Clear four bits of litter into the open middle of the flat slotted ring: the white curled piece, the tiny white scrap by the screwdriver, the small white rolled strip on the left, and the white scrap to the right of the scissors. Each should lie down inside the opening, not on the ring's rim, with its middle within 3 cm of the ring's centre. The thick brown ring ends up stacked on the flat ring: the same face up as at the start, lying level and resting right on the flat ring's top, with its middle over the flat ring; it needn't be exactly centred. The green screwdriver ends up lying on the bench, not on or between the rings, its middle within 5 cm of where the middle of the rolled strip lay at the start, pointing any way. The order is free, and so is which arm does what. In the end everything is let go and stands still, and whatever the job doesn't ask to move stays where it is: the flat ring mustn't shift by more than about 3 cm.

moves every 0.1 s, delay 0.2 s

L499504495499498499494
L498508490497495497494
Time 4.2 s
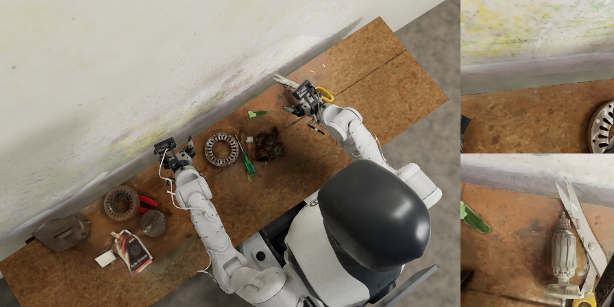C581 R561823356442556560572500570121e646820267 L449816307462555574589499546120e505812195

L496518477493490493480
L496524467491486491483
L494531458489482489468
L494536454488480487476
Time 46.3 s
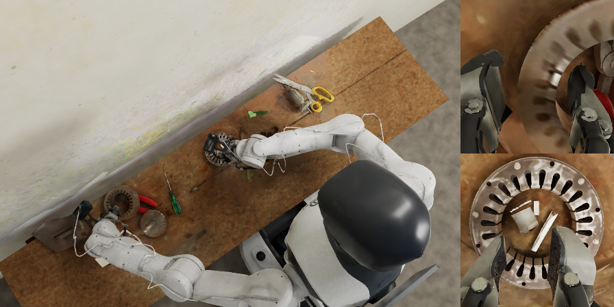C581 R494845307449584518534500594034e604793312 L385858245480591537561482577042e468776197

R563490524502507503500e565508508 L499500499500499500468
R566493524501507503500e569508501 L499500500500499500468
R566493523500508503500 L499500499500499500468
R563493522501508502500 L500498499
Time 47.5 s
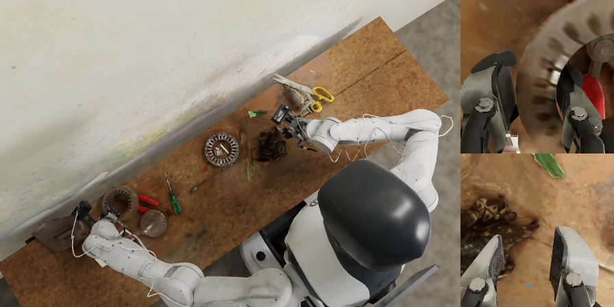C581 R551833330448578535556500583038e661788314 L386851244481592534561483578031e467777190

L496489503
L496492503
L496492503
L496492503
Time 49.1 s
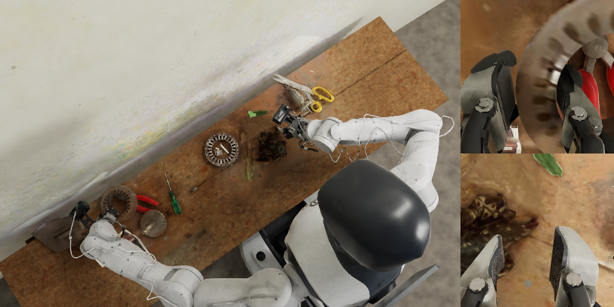C581 R551833330448578535556500583038e662788314 L386848244481592534561483578031e467776188

L496491504
L496491504
L496492504
L500492506
L503491508502501501490
L513491513502502502490
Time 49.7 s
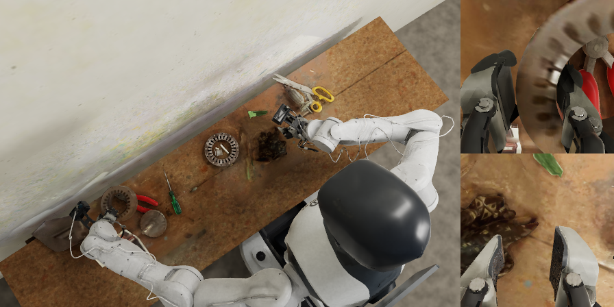C581 R551833330448578535556500583038e662788314 L386849244481592534561483578031e467776188

L520491517502502502490
L531492523502503503490
L537493526501504503490
L542492529501505503490
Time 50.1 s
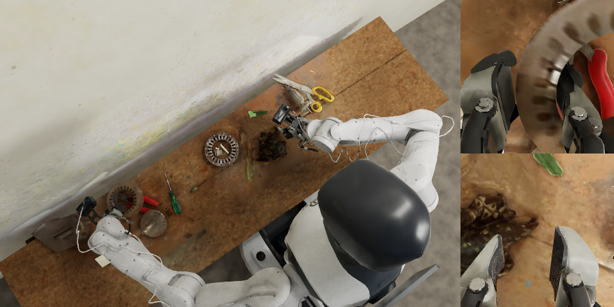C581 R551833330448578535556500583038e662788314 L393848248481592534562484577031e469779182

L543491530502504503490
L543491530502504503490
L542491530501504503490
L542492530501505503490
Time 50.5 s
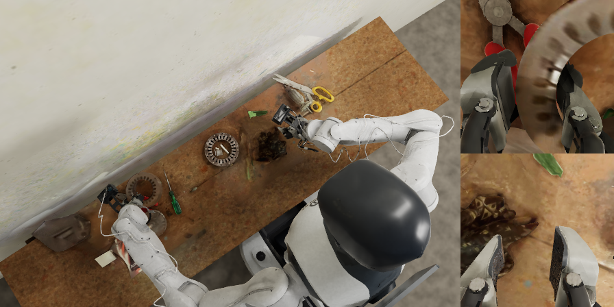C581 R551833330448578535556500583038e662788314 L411848259480592535566487574031e473783176

L545493531502505503490
L545493531501504503490e508513506
L545493531501505503490e508514510
L546492532502505502490
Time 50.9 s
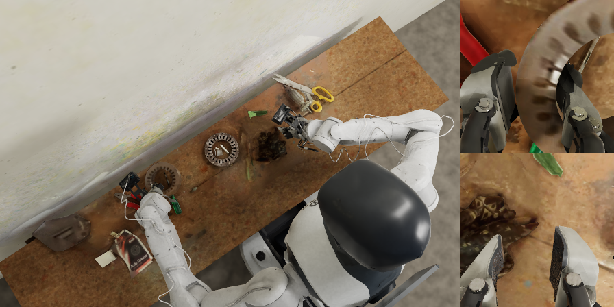C581 R551833330448578535556500583038e662788314 L428848269478591534570491570031e475786176

L545492531502504502490
L544491532502504503490
L545491533502505503490
L545491532501505503490
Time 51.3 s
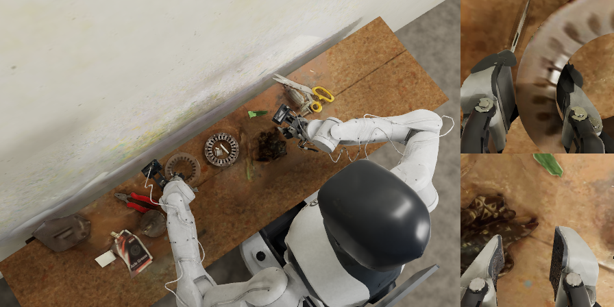C581 R551833330448578535556500583038e662788314 L447848279477591535574493567031e478791181

L545491532501504503490
L544490532502504503490
L543491532502505502490
L536495527502504502490
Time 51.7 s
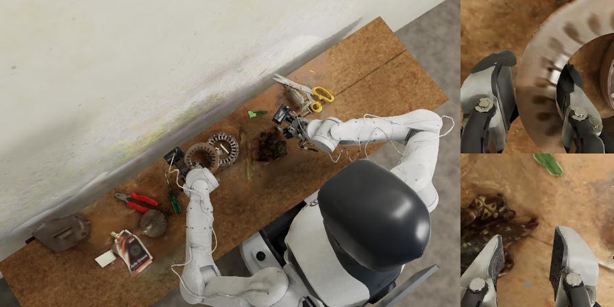C581 R551833330448578535556500583038e662788314 L465848290475590535578497563031e480795189

L529498523502502502490
L518503516
L513506514
L505504510
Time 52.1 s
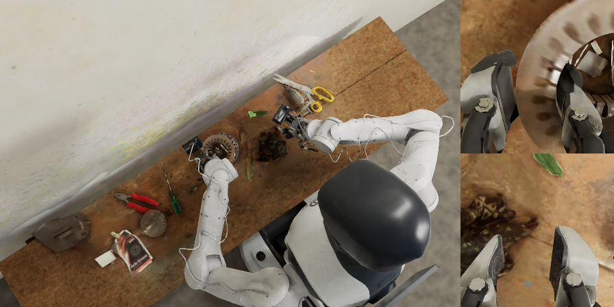C581 R551833330448578535556500583038e662788314 L479849298475590536580499560031e483797198

L502501507
L500497506
L499495506
L499494505
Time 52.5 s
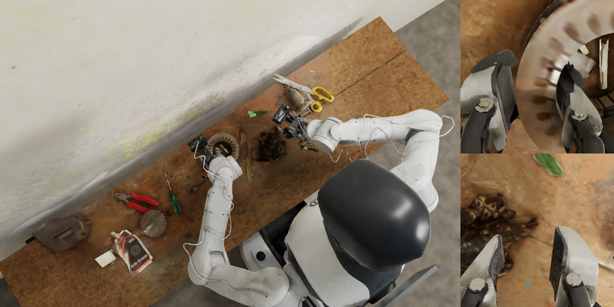C581 R551833330448578535556500583038e662788314 L482853300475590536580499559031e485799200

L498493505
L498493505
L498493505
L498493505
L498493505
L498493504
L499495503
L499497502
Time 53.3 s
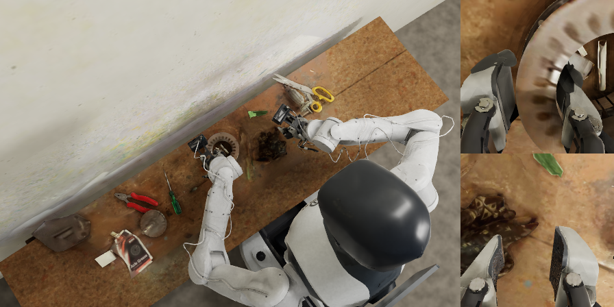C581 R551833330448578535556500583038e662788314 L482852301475590536580499559031e486799200

L499498501
L499498501
L499502502
L499505502
L500507501
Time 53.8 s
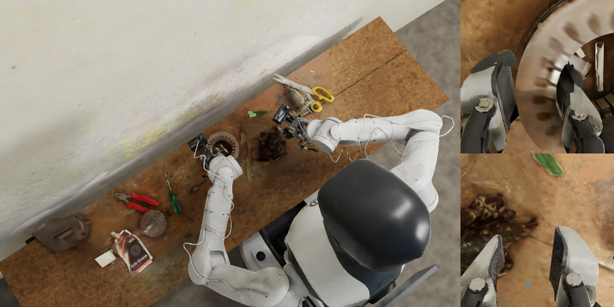C581 R551833330448578535556500583038e662788314 L482852302474589537580498559031e486799201

L500507500
L500505501
L500503501
L501503499500501500523e507506499
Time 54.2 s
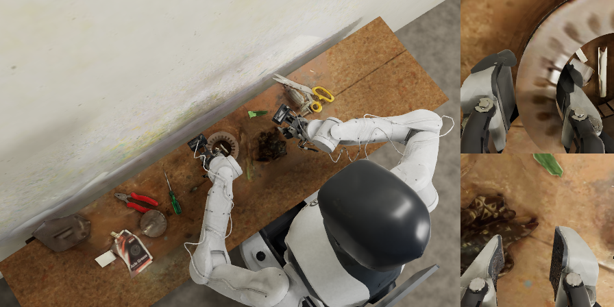C581 R551833330448578535556500583038e662788314 L481854302474589537580498559031e487800201

L501503499500501500523e507506498
L502504498499500499520
L503508494497500499505
L502501494
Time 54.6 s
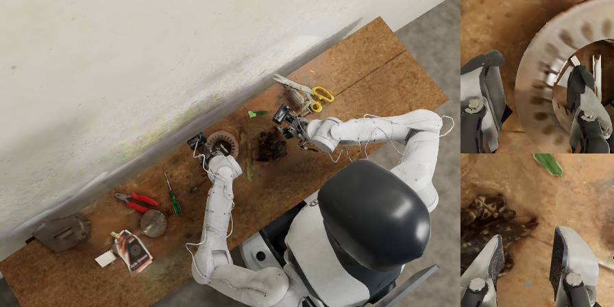C581 R551833330448578535556500583038e662788314 L481852304473588540581498559050e488801201

L502493494
L502477493
L503467491
L506468486e488491494
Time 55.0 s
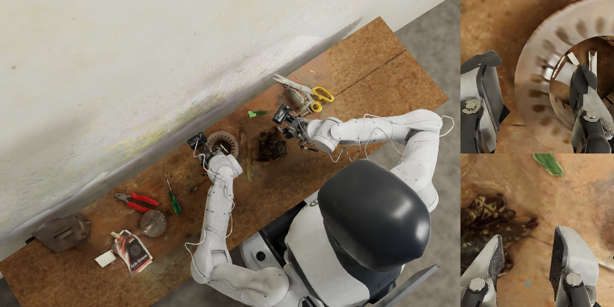C581 R551833330448578535556500583038e662788314 L481849303474588539581498559053e487800201

L509475479
L509487480
L506494485
L503501490
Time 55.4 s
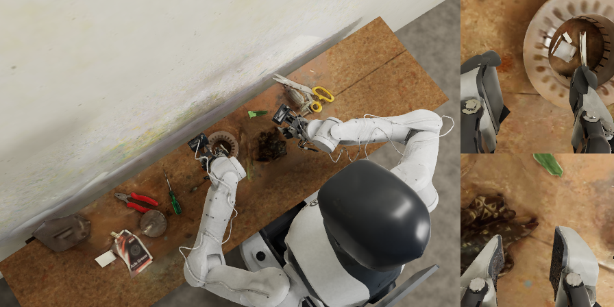C581 R551833330448578535556500583038e662788314 L484835299474588539581498559053e482796200

L502505494
L501507495
L501508494
L501508494
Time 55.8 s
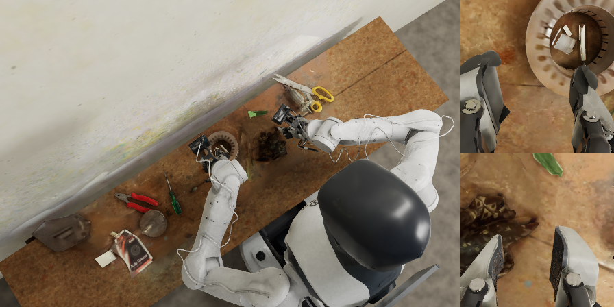C581 R551833330448578535556500583038e662788314 L484832297474588539581498559053e481795198

L501507495
L502507495
L502508494
L502508494
L501508494
L501508495
L501508495
L502508495
L502508494
L502507494
L502507495
L501508495
L501508495
L501508495
L502508495
L502508495
L501505496
L501505496
L501505496
L501505496
L501505496
L501504497
L501503498
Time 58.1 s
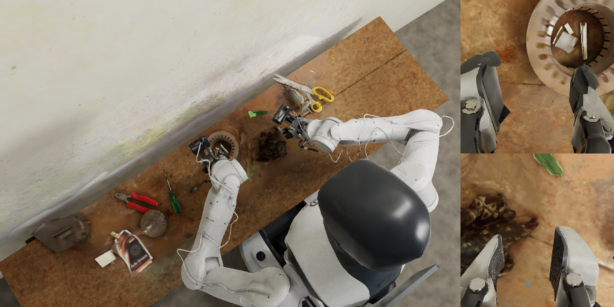C581 R551833330448578535556500583038e662788314 L485833296474589538581498559053e481794198

hold
hold
hold
hold
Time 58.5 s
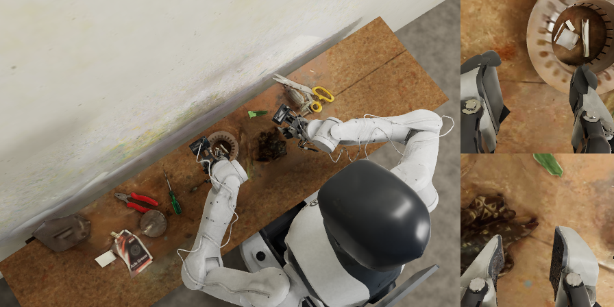C581 R551833330448578535556500583038e662788314 L485834296474589538581499559053e481795198

hold
hold
hold
hold
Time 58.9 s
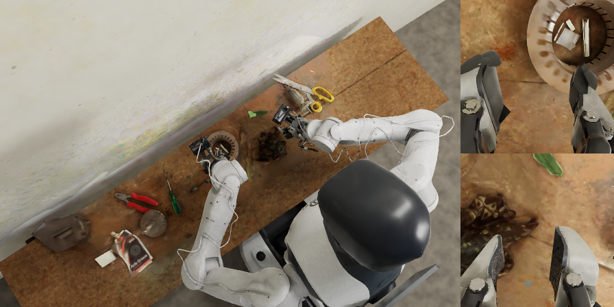C581 R551833330448578535556500583038e662788314 L485834296474589538581499559053e481795198

done
